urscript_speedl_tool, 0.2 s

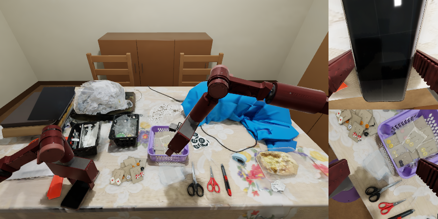R 41 477 407, -33 93 17, 47 0 88, 91. L -337 636 331, 0 100 0, 98 0 -20, 75. Base. Camera 650, 0 60 80, 100 0 0

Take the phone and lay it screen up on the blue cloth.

speedl(in_tool([0.000, 0.000, 0.000, 0.00, 0.00, 0.00]), a=5) # right
rq_move(0) # right
speedl(in_tool([-0.038, 0.007, -0.085, 0.00, -0.03, 0.02]), a=5) # left
rq_move(160) # left
set_base([0.000, 0.000, 0.00])
